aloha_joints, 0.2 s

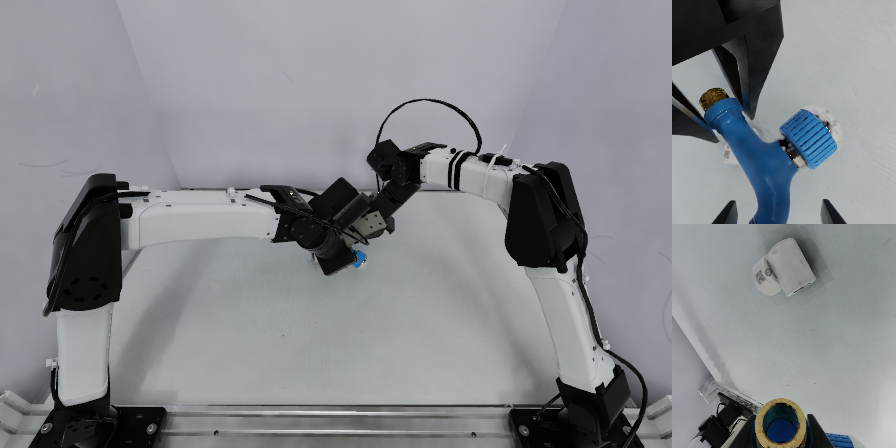R joints 35 130 116 -57 -34 54, 370 -34 145, -9 61 -79, -27 -77 -57, 27. L joints -60 114 95 -38 -19 14, 300 -4 158, 54 -27 -80, -81 -43 -40, 49. Camera -186 7 653, 76 0 -65, 0 -100 1
[-1.049, 1.985, 1.650, -0.671, -0.338, 0.246, 0.52, 0.606, 2.261, 2.033, -0.999, -0.589, 0.951, 0.29]

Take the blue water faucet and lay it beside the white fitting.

[-1.034, 2.005, 1.655, -0.648, -0.321, 0.271, 0.51, 0.606, 2.261, 2.033, -0.999, -0.589, 0.951, 0.00]
